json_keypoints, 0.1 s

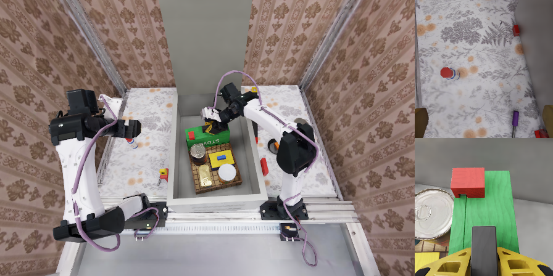R 325 24 178, -12 74 -67, 98 21 5, 16. L 258 330 304, 57 -7 -82, -13 -99 0, 92. Camera -108 3 845, 50 3 -87, 0 -100 -3
{"right": {"points": [339.4, -64.7, 257.8, 307.1, 19.8, 177.0, 342.2, 27.4, 178.9]}, "left": {"points": [190.2, 338.6, 402.4, 251.0, 274.9, 303.6, 265.1, 385.5, 303.9]}}

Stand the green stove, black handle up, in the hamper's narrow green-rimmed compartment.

{"right": {"points": [348.4, -63.0, 236.5, 320.0, 24.3, 158.6, 339.5, 28.5, 158.8]}, "left": {"points": [190.2, 338.6, 402.2, 251.0, 274.3, 303.5, 265.2, 386.0, 303.7]}}
